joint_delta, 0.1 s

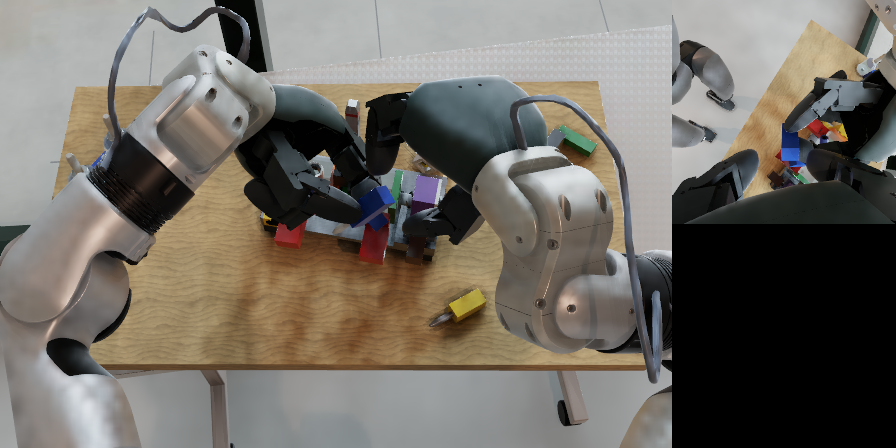R joints -78 -47 40 -39 -22 76 55, 272 -23 330, -6 51 -86, 85 48 23, 37, tips -27 55 124, -26 100 122, -53 37 50. L joints -92 39 -62 25 -43 60 -62, 272 2 299, -78 -63 -6, 49 -55 -68, 13, tips 16 70 117, 19 92 115, 49 35 46. Camera 1 3 803, 46 3 -89, 1 -100 -3

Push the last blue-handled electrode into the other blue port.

R498504505502490504497496t500500500i500500500m500500500 L497490500513496501490487i500500500
